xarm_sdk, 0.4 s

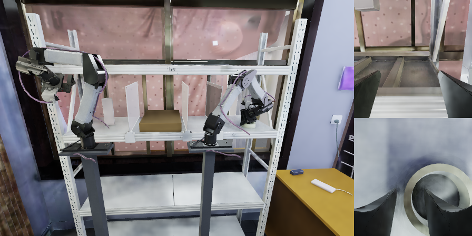R 321 -635 25, 76 29 -58, 34 -94 -2, 41. L 188 474 324, 83 2 -55, -1 100 1, 87. Camera -778 -92 405, 96 -5 -29, -6 -100 0
right.set_servo_cartesian([320.7, -635.1, 24.6, -178.2, -54.5, 18.6])
right.set_gripper_position(402)
left.set_servo_cartesian([187.8, 474.1, 323.9, 179.0, 56.6, -180.0])
left.set_gripper_position(850)

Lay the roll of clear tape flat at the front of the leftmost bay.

right.set_servo_cartesian([320.2, -634.8, 24.7, -178.5, -54.7, 18.8])
right.set_gripper_position(0)
